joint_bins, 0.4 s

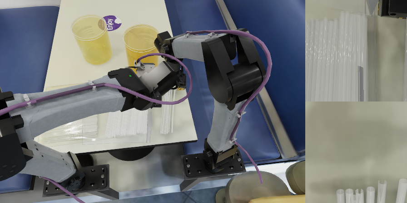R joints 18 106 67 -46 -1 31, 321 -124 29, 7 3 -100, -22 -97 -5, 74. L joints -62 85 63 -46 -28 -49, 221 -24 142, 57 -7 -82, -13 -99 -1, 2. Camera -122 -9 696, 49 -6 -87, -12 -99 0

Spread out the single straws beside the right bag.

129 128 128 127 129 129 207 128 128 128 128 128 128 0
